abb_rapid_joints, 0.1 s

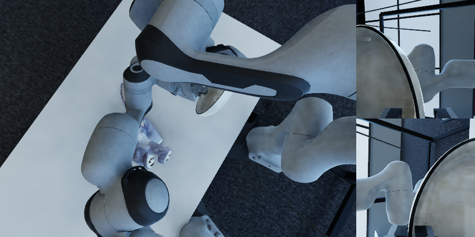R joints 22 -11 -11 -117 0 49 -42, 282 -198 407, -83 -14 -54, 53 9 -84, 5. L joints -2 56 -42 -88 -45 65 -101, 327 -187 242, -96 -17 24, -23 -4 -97, 27. Camera 283 14 918, 8 -12 -99, -78 -63 1
T_ROB_R: MoveAbsJ [21.5,-10.9,-10.9,-116.8,0.3,48.8,-42.2], vmax, fine, tool0;
T_ROB_R: g_MoveTo 5.1;
T_ROB_L: MoveAbsJ [-2.3,55.9,-41.8,-87.8,-45.0,64.6,-100.8], vmax, fine, tool0;
T_ROB_L: g_MoveTo 27.4;

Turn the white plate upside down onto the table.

T_ROB_R: MoveAbsJ [21.5,-10.8,-10.9,-116.7,0.2,48.7,-42.3], vmax, fine, tool0;
T_ROB_R: g_MoveTo 0.0;
T_ROB_L: MoveAbsJ [-2.7,58.2,-41.0,-83.4,-44.2,62.6,-102.0], vmax, fine, tool0;
T_ROB_L: g_MoveTo 29.4;
